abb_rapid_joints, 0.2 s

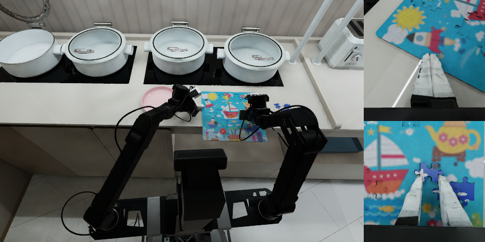R joints 4 111 -51 -13 -7 8, 427 -315 19, 67 -6 -74, -9 -100 -1, 24. L joints -36 151 -118 -2 -27 17, 490 -102 14, 36 -79 -50, -91 -41 -1, 0. Camera -113 44 809, 54 -4 -84, -6 -100 0
T_ROB_R: MoveAbsJ [4.1,110.8,-50.9,-13.2,-6.8,7.7], vmax, fine, tool0;
T_ROB_R: g_MoveTo 24.4;
T_ROB_L: MoveAbsJ [-36.0,151.4,-117.9,-1.5,-26.5,16.7], vmax, fine, tool0;
T_ROB_L: g_MoveTo 0.0;

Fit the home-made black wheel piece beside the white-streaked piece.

T_ROB_R: MoveAbsJ [3.9,110.9,-50.6,-13.6,-6.4,7.2], vmax, fine, tool0;
T_ROB_R: g_MoveTo 39.4;
T_ROB_L: MoveAbsJ [-35.9,152.0,-119.0,0.0,-26.3,16.6], vmax, fine, tool0;
